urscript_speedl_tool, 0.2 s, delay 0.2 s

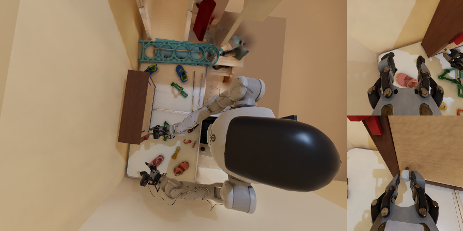R -182 1104 -85, -95 31 -9, -10 0 100, 28. L -205 971 -328, -82 43 39, 43 0 90, 56. Camera 1189, 0 100 4, 100 0 0

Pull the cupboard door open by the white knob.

speedl(in_tool([-0.033, -0.012, -0.132, 0.37, 0.00, -0.12]), a=5) # right
rq_move(229) # right
speedl(in_tool([0.000, 0.000, 0.000, 0.00, 0.00, 0.00]), a=5) # left
rq_move(136) # left
